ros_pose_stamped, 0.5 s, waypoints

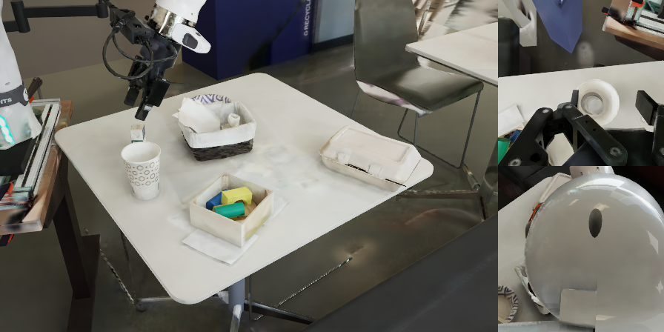R 345 -265 218, -47 -17 -87, -33 94 0, 70. Camera 428 -1177 684, 15 81 -57, 99 -17 1
pose: {position: {x: 0.3455, y: -0.2646, z: 0.2181}, orientation: {x: 0.164, y: -0.952, z: 0.043, w: 0.256}}
gripper: {position: 0.0705}

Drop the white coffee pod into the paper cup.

finished: true
